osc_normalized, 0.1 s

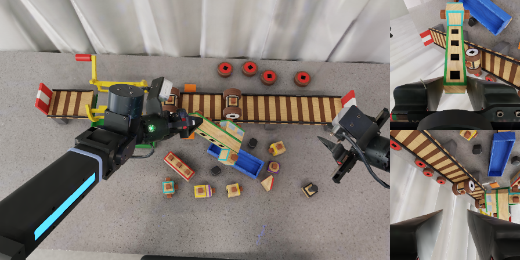R 342 -278 259, 56 47 -69, -73 66 -15, 32. L 383 7 236, 33 -77 -55, 22 63 -75, 31. Camera 150 3 845, 33 1 -94, -1 -100 -1

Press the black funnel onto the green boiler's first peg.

[-0.022, -0.049, -0.022, -0.044, 0.016, 0.086, 0.26, -0.013, -0.004, -0.002, 0.017, -0.074, -0.071, 1.00]
